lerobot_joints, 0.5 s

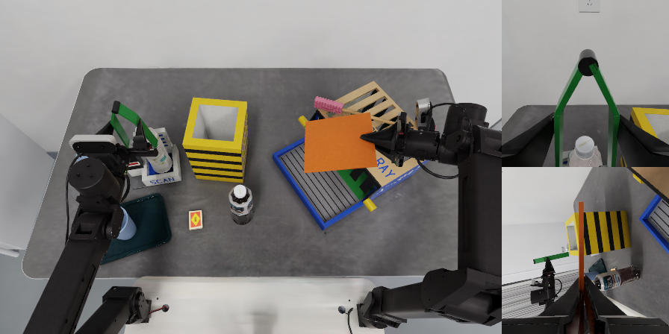R joints -15 89 92 -70 -67 22, 349 -238 320, 39 84 -38, -17 -34 -93, 4. L joints -2 57 42 12 -1 -1, 379 295 315, 99 0 -10, 1 -100 1, 61. Camera 2 8 893, 43 1 -90, 2 -100 0
{"right_j1.pos": -15.2, "right_j2.pos": 88.7, "right_j3.pos": 91.5, "right_j4.pos": -70.5, "right_j5.pos": -66.7, "right_j6.pos": 21.8, "right_grip.pos": 4, "left_j1.pos": -1.8, "left_j2.pos": 56.8, "left_j3.pos": 42.2, "left_j4.pos": 11.6, "left_j5.pos": -1.5, "left_j6.pos": -0.6, "left_grip.pos": 68}

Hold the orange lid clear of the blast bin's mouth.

{"right_j1.pos": -15.1, "right_j2.pos": 88.7, "right_j3.pos": 91.5, "right_j4.pos": -70.5, "right_j5.pos": -66.7, "right_j6.pos": 21.8, "right_grip.pos": 0, "left_j1.pos": -1.7, "left_j2.pos": 65.6, "left_j3.pos": 46.6, "left_j4.pos": 16.2, "left_j5.pos": -1.3, "left_j6.pos": -0.8, "left_grip.pos": 65}
